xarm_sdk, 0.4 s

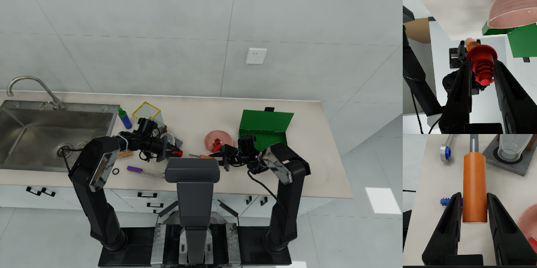R 298 -66 126, 10 95 -31, 100 -9 3, 22. L 307 85 171, 4 -80 -60, 100 -1 7, 21. Camera -95 -14 981, 52 -1 -85, 0 -100 1
right.set_servo_cartesian([297.8, -66.3, 126.3, 175.0, -72.0, 89.3])
right.set_gripper_position(177)
left.set_servo_cartesian([306.9, 85.0, 171.2, 172.9, 52.7, 83.9])
left.set_gripper_position(172)

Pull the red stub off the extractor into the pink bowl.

right.set_servo_cartesian([328.3, -110.4, 139.0, 173.3, -67.9, 87.0])
right.set_gripper_position(0)
left.set_servo_cartesian([334.0, 42.6, 163.8, 169.2, 44.8, 82.0])
left.set_gripper_position(0)
